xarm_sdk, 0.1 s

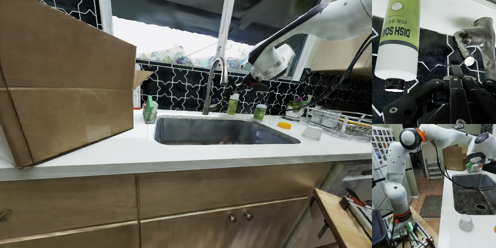R 450 653 429, 30 68 -67, -92 40 0, 0. Camera -426 471 460, 81 49 -33, 54 -83 10
arm.set_servo_cartesian([450.2, 652.5, 428.8, -179.9, 48.1, -113.6])
arm.set_gripper_position(0)

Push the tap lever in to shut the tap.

arm.set_servo_cartesian([453.1, 657.3, 422.3, -179.8, 48.1, -113.4])
arm.set_gripper_position(2)
